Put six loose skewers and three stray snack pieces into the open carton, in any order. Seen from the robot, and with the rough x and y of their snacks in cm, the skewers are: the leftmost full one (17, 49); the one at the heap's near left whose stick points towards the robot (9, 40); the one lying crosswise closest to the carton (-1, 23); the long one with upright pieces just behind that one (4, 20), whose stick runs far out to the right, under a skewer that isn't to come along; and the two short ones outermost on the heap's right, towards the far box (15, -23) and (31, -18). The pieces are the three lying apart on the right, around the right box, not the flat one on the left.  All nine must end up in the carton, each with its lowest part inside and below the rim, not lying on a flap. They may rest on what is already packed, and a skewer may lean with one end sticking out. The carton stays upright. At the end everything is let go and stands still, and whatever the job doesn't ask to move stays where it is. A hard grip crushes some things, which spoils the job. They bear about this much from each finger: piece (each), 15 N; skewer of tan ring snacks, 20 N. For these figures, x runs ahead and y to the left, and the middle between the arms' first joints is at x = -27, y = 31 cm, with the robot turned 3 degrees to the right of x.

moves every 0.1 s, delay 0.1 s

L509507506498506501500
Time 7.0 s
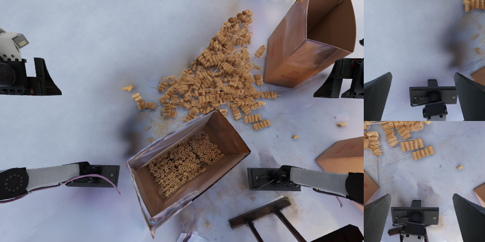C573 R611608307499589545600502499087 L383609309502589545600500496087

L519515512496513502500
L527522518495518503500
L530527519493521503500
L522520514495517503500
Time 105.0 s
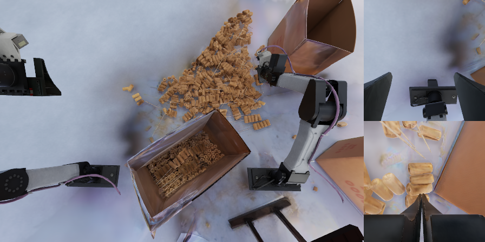C573 R613698381513572568592465519000 L383609309502589545600500496087

R502516502
R503514497
R504513489
R504514481
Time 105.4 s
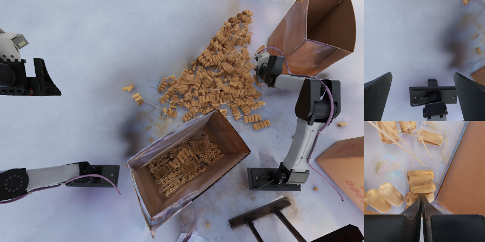C573 R614701384514570570592465517000 L383609309502589545600500496087

R507514472497499500500
R511513465495499500500
R516513458493499500500
R519514455493500499500
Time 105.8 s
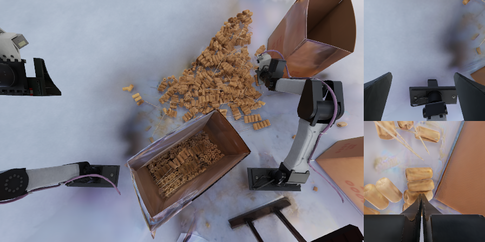C573 R616702380513568572592465516000 L383609309502589545600500496087

R518509458495499499500
R519509458494499499500
R516508464494499498500
R514508468495500498500
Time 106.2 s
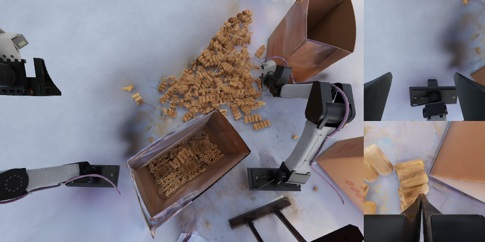C573 R620702372512568572593466517000 L383609309502589545600500496087

R509500471495500498500
R506491471494500498500
R502487466497494503540
R497483465502488508540
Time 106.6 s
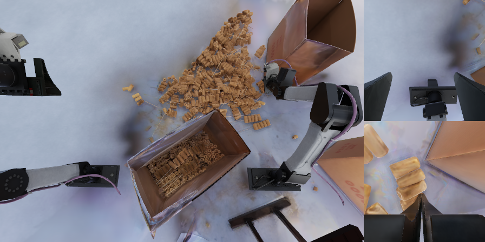C573 R622701366512570570592466517006 L383609309502589545600500496087

R499478466506483513540
R499473471509480516527
R501468479511478519520
R502465487513478520507
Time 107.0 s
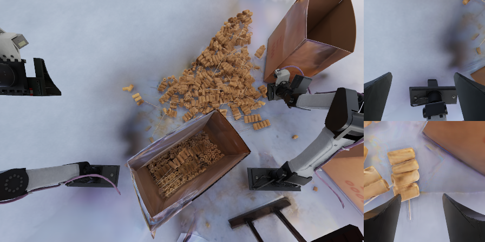C573 R628698356498569573594477524061 L383609309502589545600500496087

R494471493510481515500
R484478496507485509500
R480481501506488504500
R484482503505491502500
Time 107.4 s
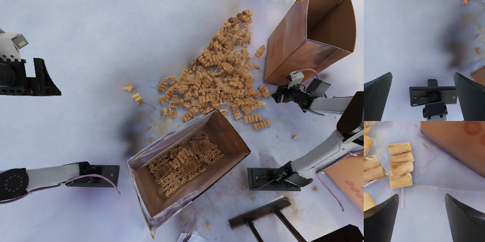C573 R632694353481563576594489532064 L383609309502589545600500496087

R487483502505493501500
R489483502505494500500
R491486502504495500500
R492493499502497500500
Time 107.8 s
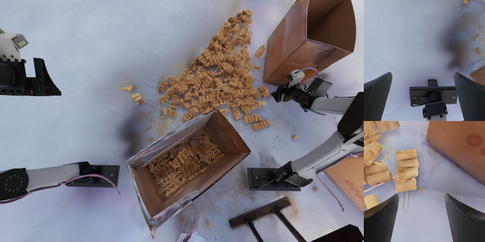C573 R630690354477559577593489536064 L383609309502589545600500496087

R494501497
R497505496
R500503498
hold
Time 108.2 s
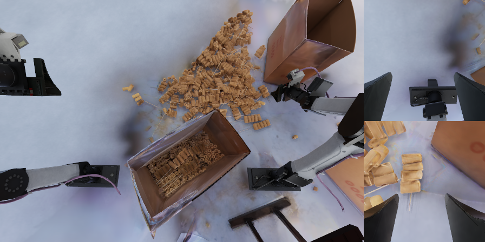C573 R628689353475559577592489538064 L383609309502589545600500496087

hold
hold
R494504497494499497500
R488508495488497494500
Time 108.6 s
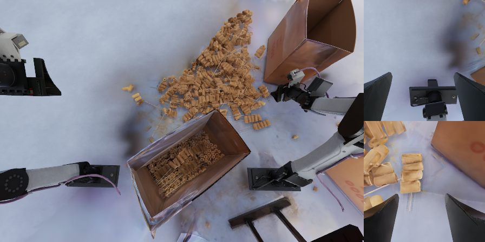C573 R627690353475559576592490538064 L383609309502589545600500496087

R486507498485496490500
R492499509487496487500
R501496516488497486500
R505500517487498486500
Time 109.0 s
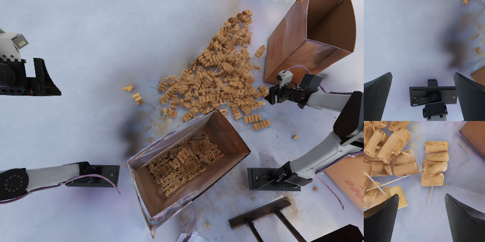C573 R619693349473574561588494546064 L383609309502589545600500496087

R512505514485499487500
R516513508482499488500
R516514505487500491500
R513513506493500493500
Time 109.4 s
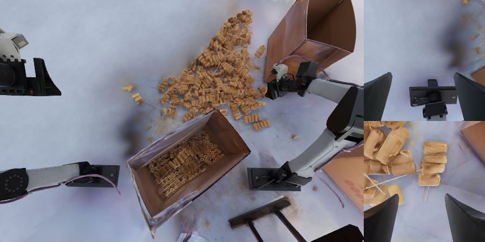C573 R620692352479586547586493551064 L383609309502589545600500496087

R508515504496501496500
R505517502496500498500
R504519502495500499500
R504518503496500499500
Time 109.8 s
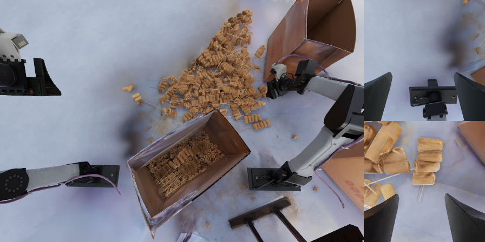C573 R622694353481588544586492551064 L383609309502589545600500496087

R504514503497501499500
R503512502497501498500
R503510502497501498500
R503510502497501498500
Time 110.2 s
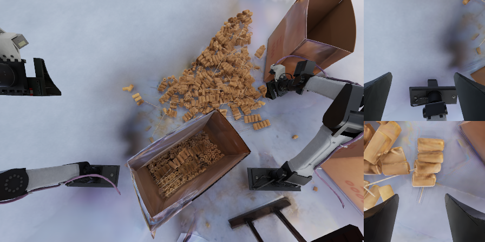C573 R622696353481588543585493551064 L383609309502589545600500496087

R503509502
R504510502
R503508500
R502505499
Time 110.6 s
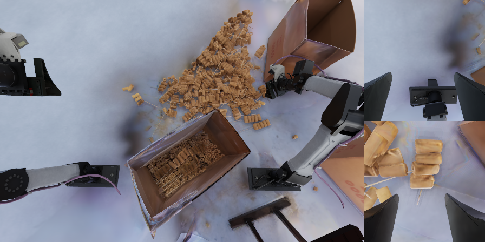C573 R622697354483589542586492551064 L383609309502589545600500496087

hold
hold
hold
hold
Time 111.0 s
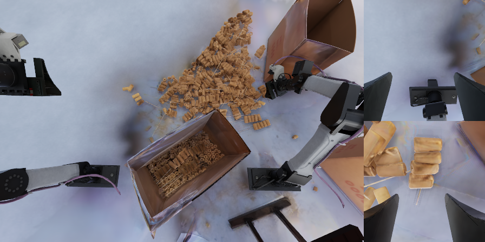C573 R623698354483589541586492551064 L383609309502589545600500496087

hold
R498507501499499501500
R497513502
R497516501498499501500
R497514501
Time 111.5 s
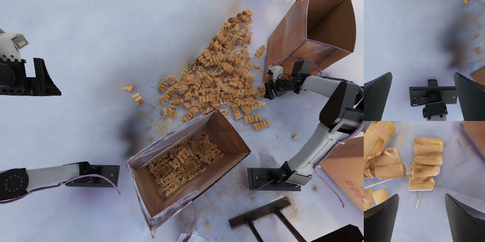C573 R623701354483590540586494551064 L383609309502589545600500496087

R498510504499499501500
R499507505
R499504505
R499505502
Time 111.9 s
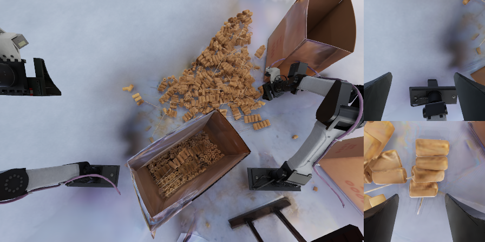C573 R622705354482591538585495552064 L383609309502589545600500496087

R499506503500499501500
R499506503
R499506502
R500505502500500501500
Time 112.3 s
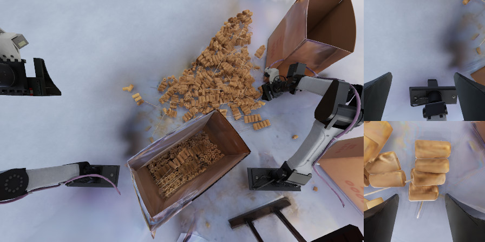C573 R622707354482591537585496552064 L383609309502589545600500496087

R500503503
R500501503
hold
hold
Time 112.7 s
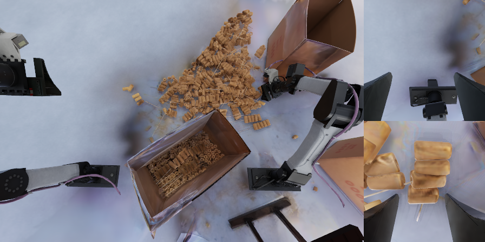C573 R622708354482591536585496552064 L383609309502589545600500496087

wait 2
R499500500501500501494
R499500500501500501494
R499500500500500501489
R500500499500500500489
R500500499500500500489
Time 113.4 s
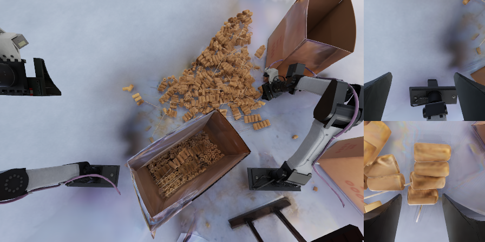C573 R622708355481591537585496552053 L383609309502589545600500496087

R500500499500500500489
R500501499500500500489
R500500499500500500489
R500501499500500500489
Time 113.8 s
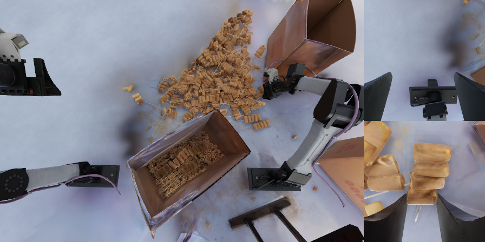C573 R622708355481591537585496552040 L383609309502589545600500496087

R500500499500500500494
R500501498499500500494
R500497498499500500494
R500493498499500500504
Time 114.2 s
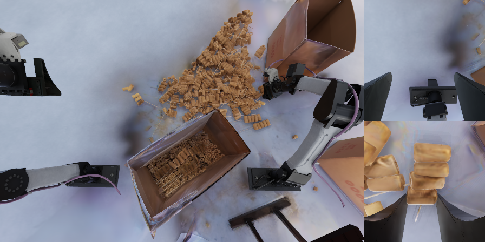C573 R622708355481591537585496552039 L383609309502589545600500496087

R500484497
R500475498
R489461494500496500500
R478448495502492499500
R466435493505488499500
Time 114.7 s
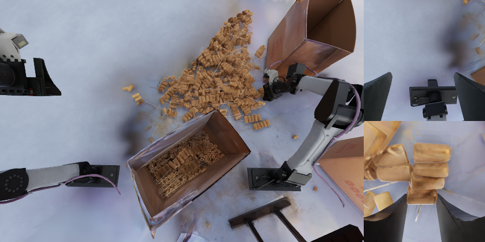C573 R621705350480593531585501553039 L383609309502589545600500496087

R457431490505486499500
R455434484504485500500
R456438480503485500500
R471457486503490500500
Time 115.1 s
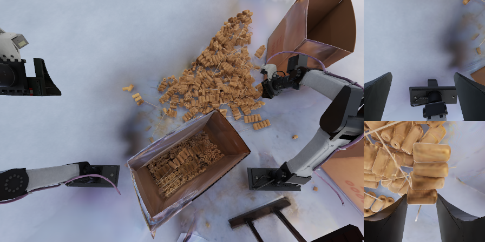C573 R607687346475592529577500564039 L383609309502589545600500496087

R486473494504494499500
R496487497502497499500
R499492496
R500491497
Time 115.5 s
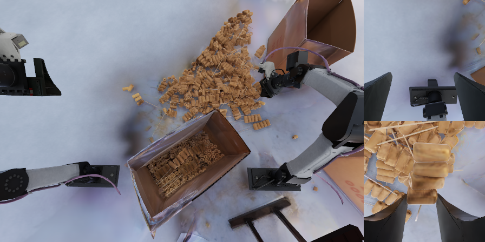C573 R602680344473592529572499569039 L383609309502589545600500496087

R500491497
R500491498
R500491500
R500494500
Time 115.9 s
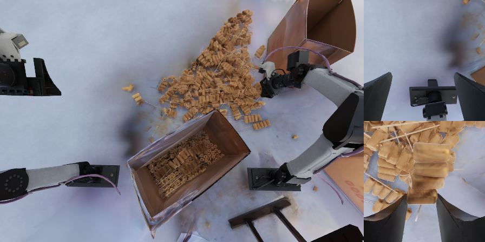C573 R602679344473592529572499570039 L383609309502589545600500496087

hold
hold
hold
R492491494500498500500
R483481489500495500500
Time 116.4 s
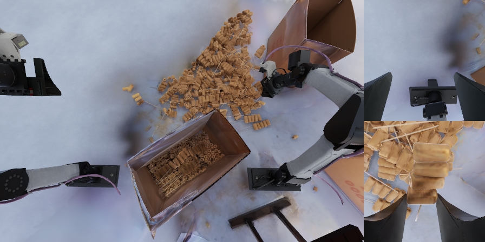C573 R602677344473592530572498570039 L383609309502589545600500496087

R470466483501492501500
R463457480502489501500
R459453476503488501500
R457453475503487502500
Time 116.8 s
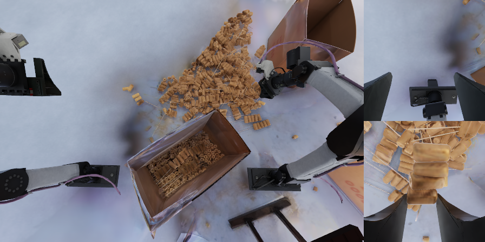C573 R592666336471592526564499576039 L383609309502589545600500496087

R457453474503487502500
R457453474503487503500
R456450476505487503500
R455447477506487504500
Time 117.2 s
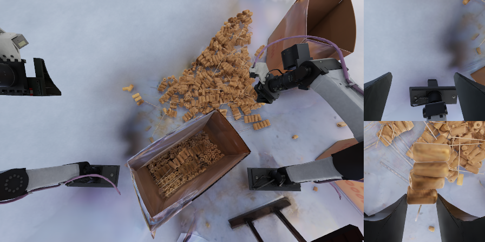C573 R578652324467592520551500586039 L383609309502589545600500496087

R455447475506488505500
R455449473506488505500
R454451470505488506500
R454453468504488506500
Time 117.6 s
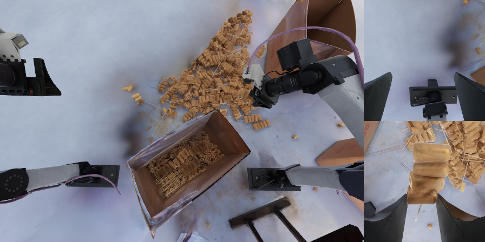C573 R564636312462591518535497593039 L383609309502589545600500496087

R460460472504490505500
R465468476503492505500
R469473478502494504500
R477480485501496503500
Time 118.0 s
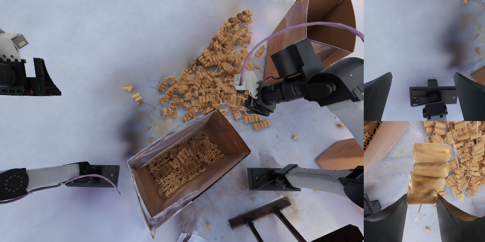C573 R551624300457589514521494598039 L383609309502589545600500496087

R476482484502496503500
R474483482502495503500
R470481476502493503500
R477483483502496503500
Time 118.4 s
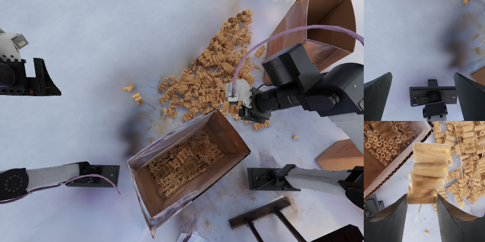C573 R543620292454588511511494599039 L383609309502589545600500496087

R477487483501496502500
R474490481501495501500
R468491476501492501500
R474495483501495501500
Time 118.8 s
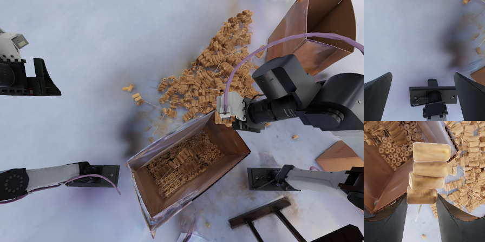C573 R535616283452587507501492600039 L383609309502589545600500496087

R474503485500495499500
R471510484500494498500
R464514480500491498500
R471513488500494498500
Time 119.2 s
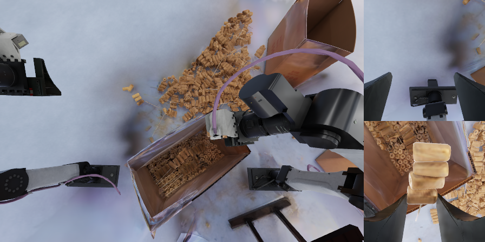C573 R528616274451587503489491599039 L383609309502589545600500496087

R476524492499494497500
R477534495500493496500
R477545492500490493500
R482538494500491493500
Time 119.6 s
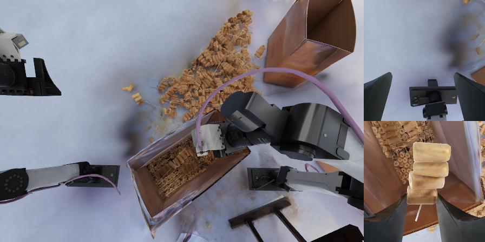C573 R521621269451587498479490597039 L383609309502589545600500496087

R486540499500491494500
R487543502501491495500
R488550501500490494500
R490542499500491494500
